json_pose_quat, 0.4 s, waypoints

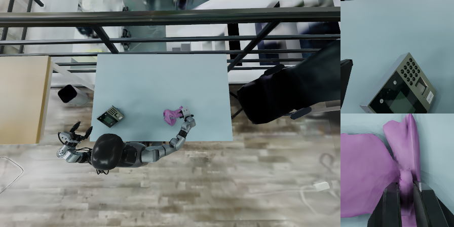R 284 -355 16, 52 23 -82, 38 -92 -1, 9. L 149 288 256, 91 -32 -26, -32 -95 6, 82. Camera 151 -241 952, 13 0 -99, 4 -100 0
{"right": {"position": [0.284, -0.355, 0.016], "rotation": [0.065, -0.936, -0.185, -0.293], "gripper": 0.009}, "left": {"position": [0.149, 0.288, 0.256], "rotation": [0.123, 0.787, -0.109, 0.595], "gripper": 0.082}}

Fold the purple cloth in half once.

{"right": {"position": [0.273, -0.333, 0.081], "rotation": [0.071, -0.928, -0.214, -0.297], "gripper": 0.000}}
